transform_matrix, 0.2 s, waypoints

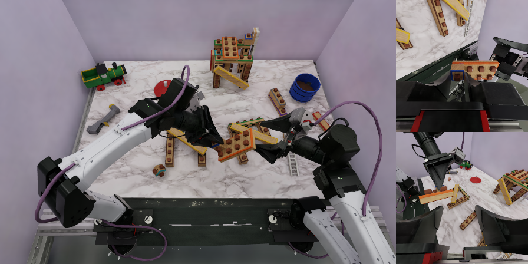R 204 -141 263, 50 87 -6, 87 -50 0, 85. L 198 -10 234, 9 -75 -66, 3 -66 75, 31. Camera -107 49 848, 48 -1 -88, -1 -100 0
right matrix: 0.031 0.867 0.497 0.204 0.046 -0.498 0.866 -0.141 0.998 -0.004 -0.056 0.263; gripper: 0.085
left matrix: 0.995 0.029 0.094 0.198 0.090 -0.659 -0.746 -0.010 0.040 0.751 -0.659 0.234; gripper: 0.031

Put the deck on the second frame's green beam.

right matrix: -0.074 0.916 0.394 0.188 0.040 -0.392 0.919 -0.133 0.996 0.084 -0.008 0.270; gripper: 0.086
left matrix: 0.989 -0.136 0.053 0.210 -0.020 -0.488 -0.873 -0.031 0.145 0.862 -0.486 0.260; gripper: 0.000
